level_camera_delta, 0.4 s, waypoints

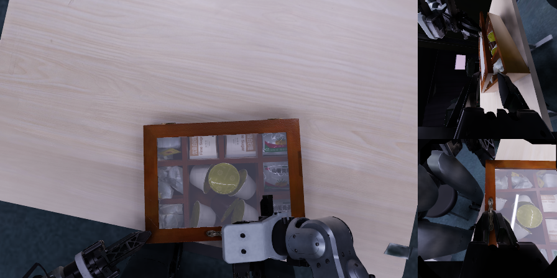R 34 648 -144, -66 74 -12, -3 13 99, 7. L -101 664 -150, 84 23 49, -14 97 -20, 29. Camera 738, 0 100 1, 100 0 0

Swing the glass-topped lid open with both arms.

R500498500499499501494 L508499505500499499494
